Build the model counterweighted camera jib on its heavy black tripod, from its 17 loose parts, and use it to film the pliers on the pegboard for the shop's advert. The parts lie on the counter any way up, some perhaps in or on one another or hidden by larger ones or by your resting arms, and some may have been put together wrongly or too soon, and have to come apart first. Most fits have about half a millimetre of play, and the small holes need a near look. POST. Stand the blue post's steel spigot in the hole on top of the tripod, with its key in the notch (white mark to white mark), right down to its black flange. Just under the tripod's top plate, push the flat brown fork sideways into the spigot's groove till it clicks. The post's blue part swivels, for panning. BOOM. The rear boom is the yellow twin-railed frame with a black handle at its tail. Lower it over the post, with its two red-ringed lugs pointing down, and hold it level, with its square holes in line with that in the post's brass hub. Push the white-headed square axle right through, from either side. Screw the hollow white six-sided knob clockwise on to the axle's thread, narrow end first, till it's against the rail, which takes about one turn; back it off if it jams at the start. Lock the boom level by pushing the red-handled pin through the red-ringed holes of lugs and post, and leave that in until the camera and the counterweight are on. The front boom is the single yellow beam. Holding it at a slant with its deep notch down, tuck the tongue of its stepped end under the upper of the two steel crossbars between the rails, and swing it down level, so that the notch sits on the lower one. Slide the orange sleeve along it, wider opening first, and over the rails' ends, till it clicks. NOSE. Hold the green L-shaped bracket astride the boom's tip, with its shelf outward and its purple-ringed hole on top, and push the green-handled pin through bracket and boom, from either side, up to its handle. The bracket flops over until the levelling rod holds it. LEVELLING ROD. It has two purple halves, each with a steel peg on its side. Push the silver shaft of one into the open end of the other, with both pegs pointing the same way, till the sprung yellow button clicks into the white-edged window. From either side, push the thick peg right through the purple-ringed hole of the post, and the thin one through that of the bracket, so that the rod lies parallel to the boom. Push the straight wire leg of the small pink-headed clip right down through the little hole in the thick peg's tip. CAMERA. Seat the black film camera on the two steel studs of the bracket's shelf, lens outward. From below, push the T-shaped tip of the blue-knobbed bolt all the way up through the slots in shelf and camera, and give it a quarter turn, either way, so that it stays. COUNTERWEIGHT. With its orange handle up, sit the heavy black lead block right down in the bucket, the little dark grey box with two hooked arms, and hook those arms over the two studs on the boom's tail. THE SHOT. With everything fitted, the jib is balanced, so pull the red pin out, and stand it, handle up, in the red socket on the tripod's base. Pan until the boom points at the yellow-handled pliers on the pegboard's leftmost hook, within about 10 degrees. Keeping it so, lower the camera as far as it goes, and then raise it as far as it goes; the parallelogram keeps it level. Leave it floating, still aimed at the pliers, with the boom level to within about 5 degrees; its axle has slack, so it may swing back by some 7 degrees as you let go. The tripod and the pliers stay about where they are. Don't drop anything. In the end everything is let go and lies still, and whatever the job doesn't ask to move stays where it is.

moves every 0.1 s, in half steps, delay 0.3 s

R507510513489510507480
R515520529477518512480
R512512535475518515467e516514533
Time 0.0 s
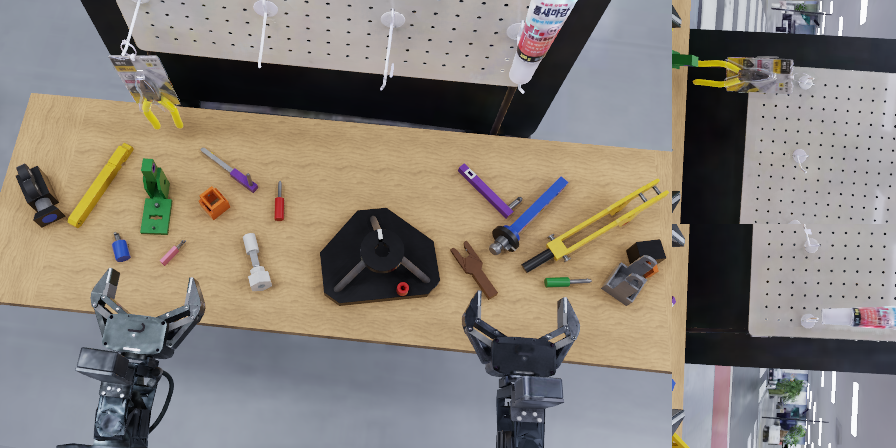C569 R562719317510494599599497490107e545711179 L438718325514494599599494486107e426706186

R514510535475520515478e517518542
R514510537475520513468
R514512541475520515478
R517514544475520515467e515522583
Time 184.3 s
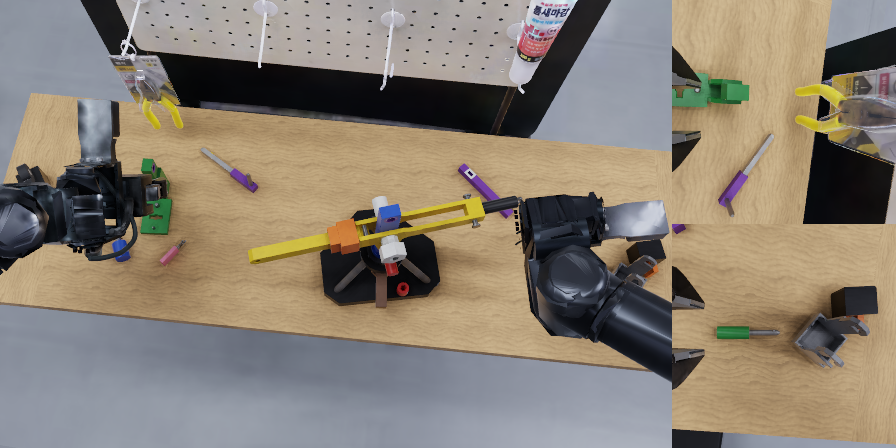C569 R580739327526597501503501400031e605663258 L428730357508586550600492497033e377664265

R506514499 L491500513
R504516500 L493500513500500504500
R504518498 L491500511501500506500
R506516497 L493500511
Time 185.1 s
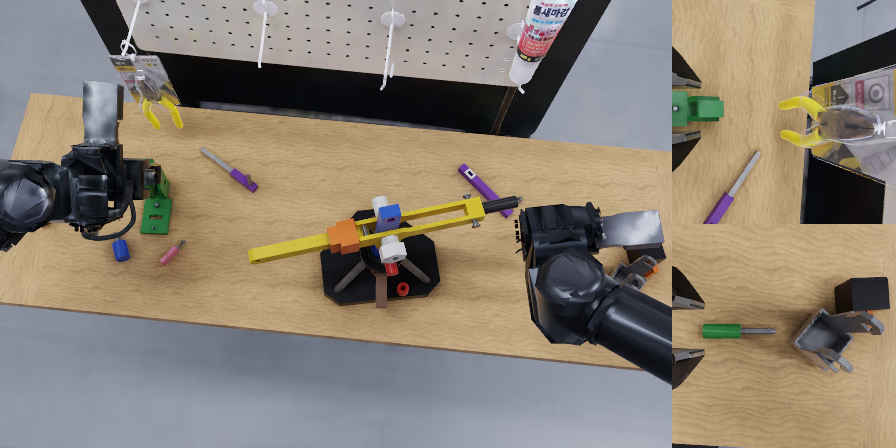C569 R582746326526597501503500400031e604664258 L425731363502587550600500496033e381664270

hold
R506524497500498500495 L501520512500500502500
R512546497500496498495 L501540524
R513548495 L504542520
R510536497 L502532516
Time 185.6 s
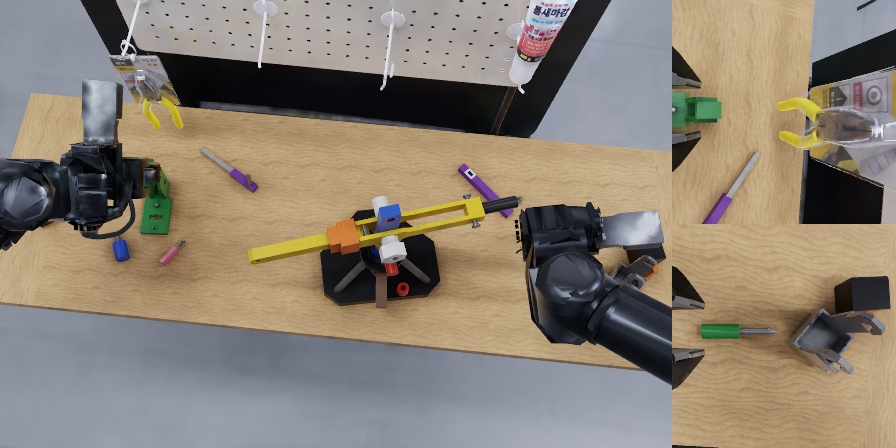C569 R582747327526597501503501400030e604665258 L425731364502587550600500496033e381664271

R508526499 L501524514
R508522499 L501520512
R504514500500500500473 L501510508500500500467
R502504498500500500473 L500502502500500500467
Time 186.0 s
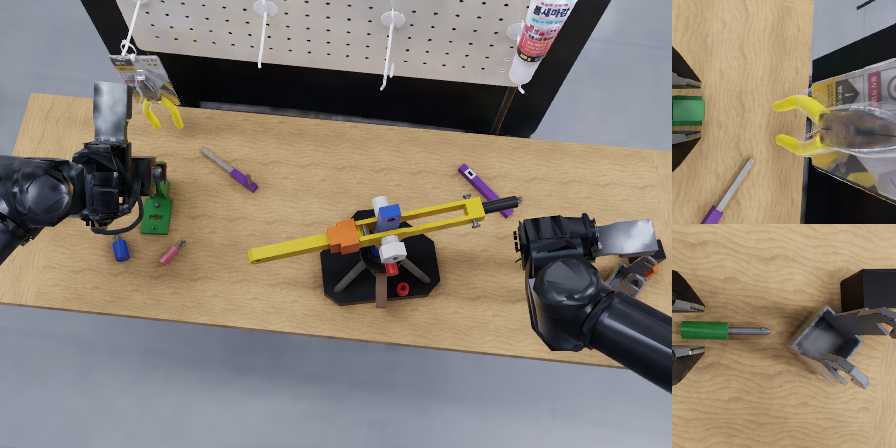C569 R584755326526596502505500400027e603668258 L425739367501587550600501496033e385667273

R500500500500500502485 L500498500500500500480
R500500500500500500486 L500498500500500500485
R500500500500500500486 L500498500500500500485
L500498500500500500485
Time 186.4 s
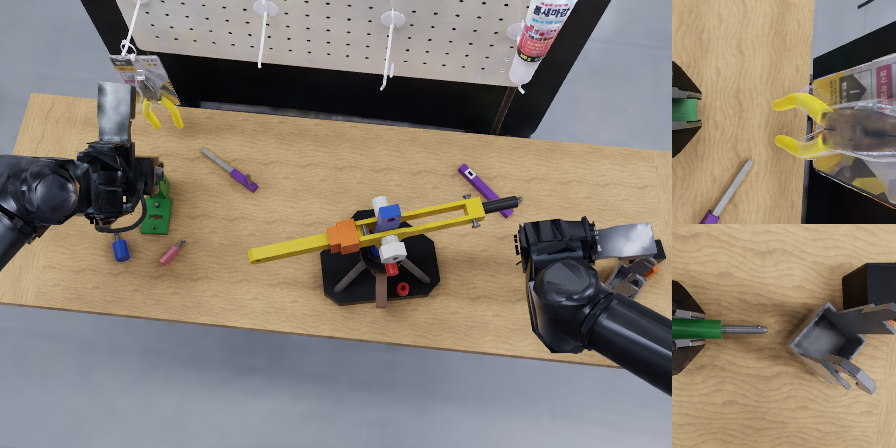C569 R585758326526596502505500400015e602669258 L425741368501587549600501496016e386668274

R500490498 L500490500
R500482498 L500480500
R502470502 L498470502
R502466504 L496466504
R502456504 L498454504
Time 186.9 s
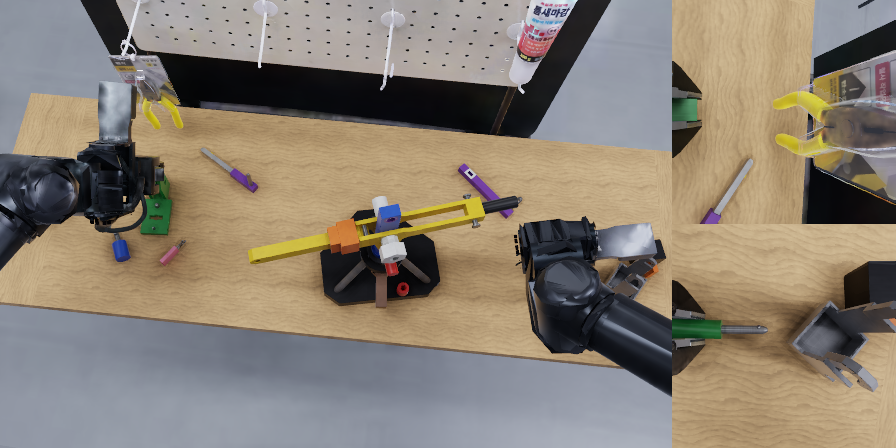C569 R584757326526597501505500400015e603668258 L425740368501587549600501495016e386667275

R500446504 L498444504
R502464504 L499462506
R500486504 L496486504
hold
